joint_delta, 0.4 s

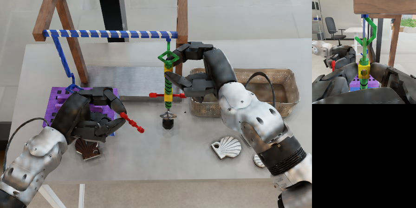R joints -52 -28 32 10 52 40 -21, 392 14 214, -2 100 -1, 100 2 1, 16, tips -19 88 122, -17 111 114, -53 60 56. L joints -17 49 -23 -3 -49 8 -4, 314 89 173, -7 -100 -2, 99 -7 14, 5, tips 0 76 124, -1 88 127, 42 40 58. Camera -3 -1 702, 55 5 -83, 6 -100 -2

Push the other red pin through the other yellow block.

R500500500500500500500484i500500500 L513451541500358560553495t500500500i500500500
